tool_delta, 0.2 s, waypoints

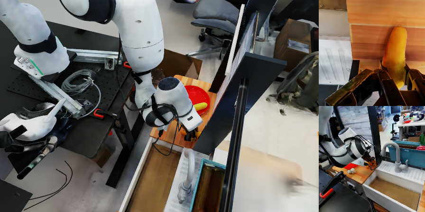R 163 794 346, 39 91 -14, 28 2 96, 25. Camera 914, 0 84 54, 100 0 0

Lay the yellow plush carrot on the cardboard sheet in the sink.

R503501499500501500475
